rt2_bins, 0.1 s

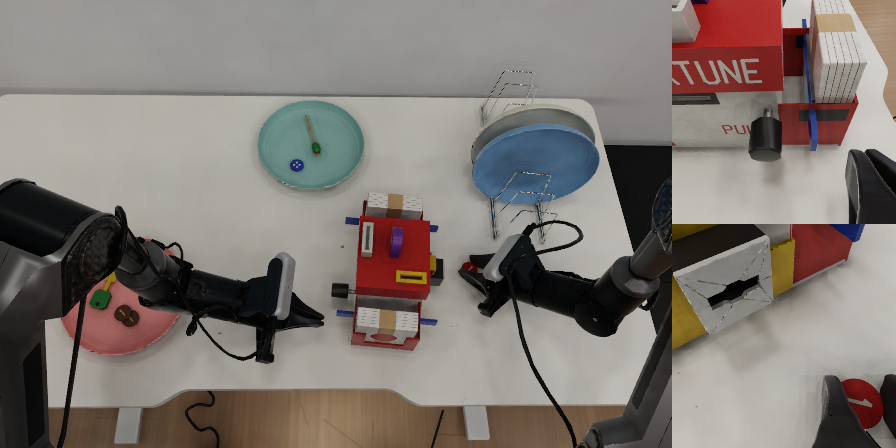R 333 -250 11, 50 62 -61, 78 -63 0, 27. L 221 15 86, -7 -85 -53, -100 8 0, 3. Camera -2 1 854, 44 -2 -90, -1 -100 2

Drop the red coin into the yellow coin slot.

0 128 128 130 129 128 128 202 128 128 128 128 128 128 248
